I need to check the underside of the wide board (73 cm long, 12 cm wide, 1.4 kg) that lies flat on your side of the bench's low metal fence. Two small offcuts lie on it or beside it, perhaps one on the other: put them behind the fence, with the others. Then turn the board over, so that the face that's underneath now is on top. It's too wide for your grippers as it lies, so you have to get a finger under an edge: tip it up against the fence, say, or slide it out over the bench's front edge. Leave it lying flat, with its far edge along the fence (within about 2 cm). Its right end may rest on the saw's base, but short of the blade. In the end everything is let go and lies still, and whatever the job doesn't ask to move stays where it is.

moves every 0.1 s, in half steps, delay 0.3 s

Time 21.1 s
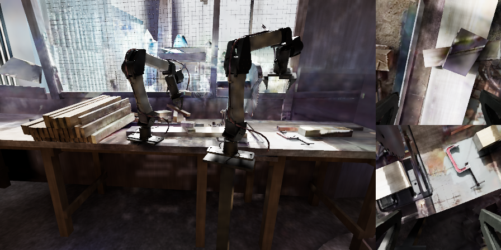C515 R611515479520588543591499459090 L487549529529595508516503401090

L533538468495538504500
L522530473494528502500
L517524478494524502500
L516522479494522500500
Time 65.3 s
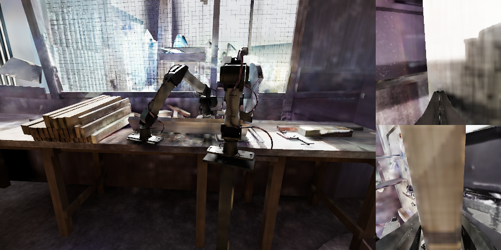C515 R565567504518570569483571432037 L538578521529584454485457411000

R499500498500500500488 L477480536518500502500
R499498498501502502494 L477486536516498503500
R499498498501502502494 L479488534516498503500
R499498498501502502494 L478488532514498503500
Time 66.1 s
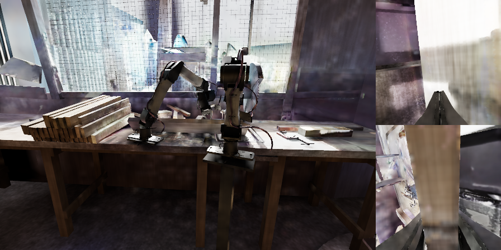C515 R565568504518571568485570430032 L534570524529587460483464408000

L486504525508498503500
L486504525508498503500
L488504524508498503500
L489502521507498502500
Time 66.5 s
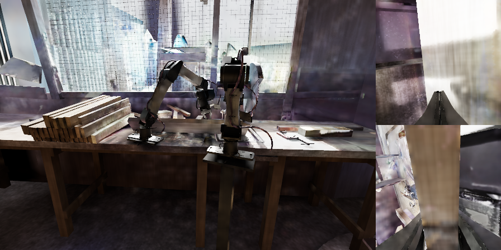C515 R565567503518571568484570430032 L534569524529588461483465408000

L494500513
L498500507
hold
hold
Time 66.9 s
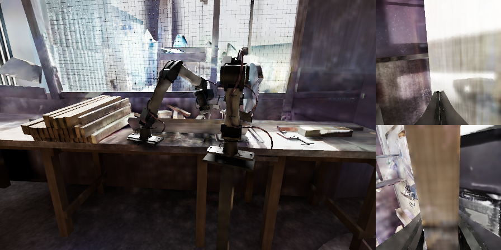C515 R565567503518571568484570430032 L532570527528589464484467407000

hold
R506484515 L487488505509500501540
R509468529 L472476511518500502540
R511454541 L461464515526500501540
R514442553 L459460522530498501540
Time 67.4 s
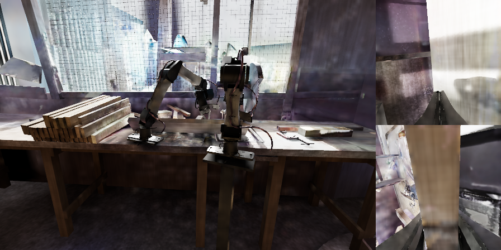C515 R565567503518571568484570430032 L531570527527590465484468407008

R513446551497500503500 L452456527536498504540
R512456549489502506500 L445456529538498505523
R509468540486504509500 L447460529536498505508
R504478533485504512500 L456462530534496504500
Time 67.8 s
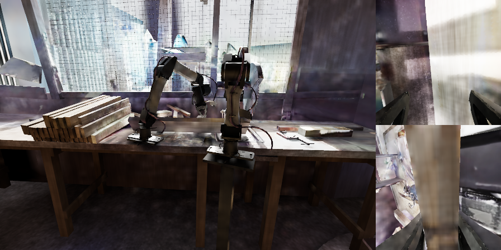C515 R565565506518575564485566426032 L525563528527593476484480403075

R503484525485506512500 L464466529530494501500
R502486523485506512500 L467470525530494501500
R500486522486506514500 L469468527530492499500
R498488518492506512500 L459464516535490497500
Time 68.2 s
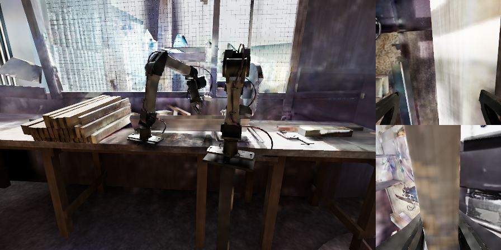C515 R567562510517582555485558420032 L517555531527596493485497401089

R497488514496506512500 L446462503541488495500
R495490510502506510500 L453472501533488498500
R495490510502506510500 L456480491533488498500
R496490512504506509500 L459496483533488498500
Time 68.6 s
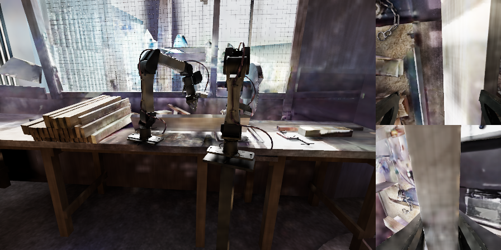C515 R567562512516586548484550415032 L509549532527596509488512401089

R496490512504506509500 L461510476526490501500
R496488512505504509500 L474500476531494491500
R496490512505504509500 L491492476536498482500
R496490512505504509500 L502520471531504480500
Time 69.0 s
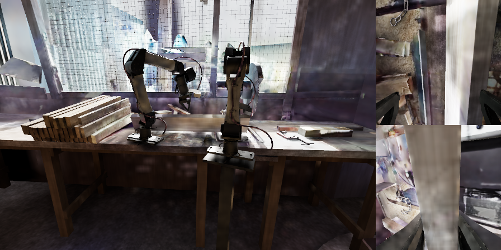C515 R567562512515587547484549414032 L499546527527593525491528404089

R497494510505504509500 L513538478523506483500
R496496506505502507500 L528552506514500486500
R497498503504502505500 L539552524511498489500
R497498503 L541528529508496488500
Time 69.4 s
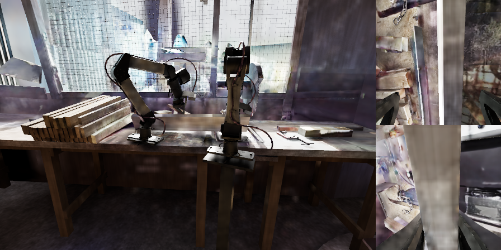C515 R567561513515587547482549415032 L493549519533587536489542410089

L533524526507496491500
L525522521504496494500
L515530518502496499500
L512530515
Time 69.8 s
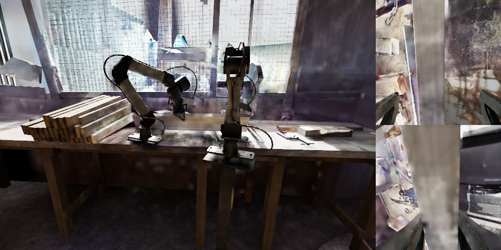C515 R567561513514587547479549415032 L495558519534586538488544411089

L510524515500496500500
L511518513
L511516513500496500500
L508518510501496502500
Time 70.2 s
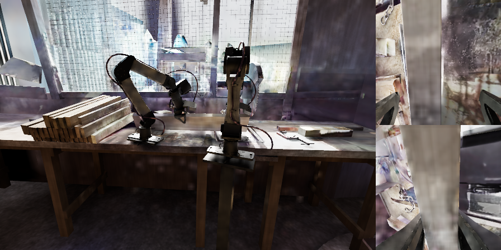C515 R567561513513587547479549415032 L495562520533586538489544411089

L505520509499496503500
L504520509
L506516511
L508510510
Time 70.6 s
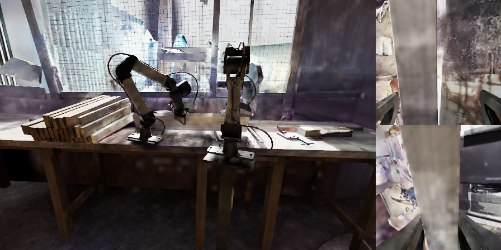C515 R567561513513587548479550416032 L495565520532587537488543410089

L510506509
L510504509
L510504509
L510504509
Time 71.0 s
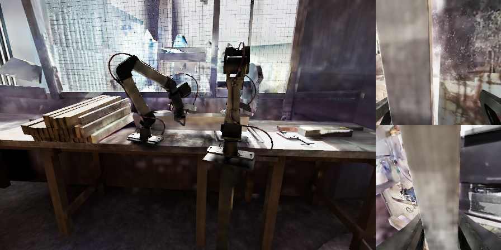C515 R567560514513587548479550416032 L494566520531588537488542410089

L507504508
L507502506
R501502497 L504500505
R501502497
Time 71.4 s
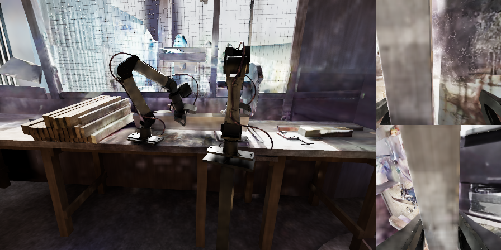C515 R567560514513587548479550416032 L495567521531588537489542410089

R501502497
R501502497
R501502497
R504502499499500498533 L502500516499508503460
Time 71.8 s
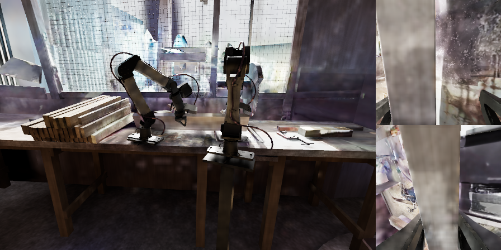C515 R567560514513587548479550416032 L496567521531587538489543410089

R504502500499502498533 L506500534499516503460
R502506489492496495520 L509498529498516501460
R499526470478492493500 L511500502496518501460
R497516452473488491500 L511500483494516500460
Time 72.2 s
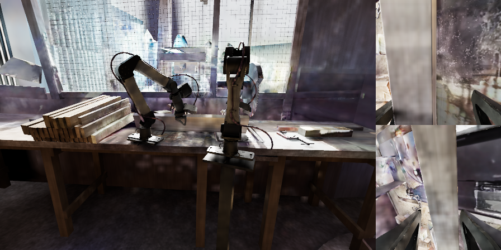C515 R567557516513583554475555421054 L495567524530587539490544411061

R494500438470488490500 L510502481494512500472
R489514410458488490500 L509500484494512500472
R487536392446490493500 L509500484494512500472
R483560376438490494500 L524478495501512491490
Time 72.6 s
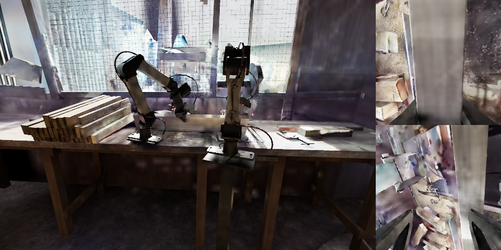C515 R567547521513574566473566430064 L495567528531586540488545412030

R481572366434490495500 L540454509511512483490
R486588379434490495500 L540454509509512484490
R488590383436488494500 L550436519515510477490
R487588375436488494500 L556418517515512473490
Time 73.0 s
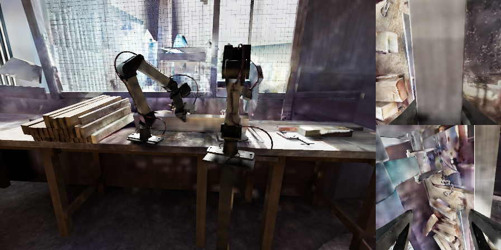C515 R566534517514569571474572436064 L495567528531586540488545412030

R486590385436488494500 L556418517513512473490
R483586372437486492500 L560400516514512469490
R486596390435486493500 L560398518514512469490
R487598392435486493500 L563392519517512466490
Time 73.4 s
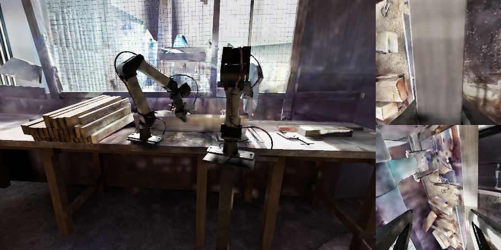C515 R564530509514569571472572436064 L495567528530587540488545411030

R491606407435486493500 L560392511509512469490
R492610417433486493500 L556390502502512471490
R495610425435486493500 L554390495494514472490
R495610429435486493500 L552394491490514474490
